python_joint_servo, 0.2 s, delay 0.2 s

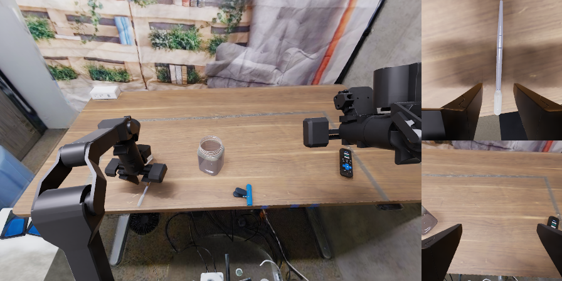R joints 1 70 73 -44 0 0, 351 -242 289, 76 1 -65, 2 -100 1, 86. L joints 5 119 90 -63 0 18, 380 287 46, -3 -1 -100, -21 -98 1, 33. Camera 5 58 626, 70 -2 -72, -5 -100 -2
right.servo_j([0.022, 1.215, 1.282, -0.770, 0.005, -0.004])
right.gripper.move(0.086)
left.servo_j([0.094, 2.071, 1.567, -1.097, -0.001, 0.306])
left.gripper.move(0.033)

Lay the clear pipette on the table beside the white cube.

left.servo_j([0.093, 2.084, 1.550, -1.072, -0.001, 0.306])
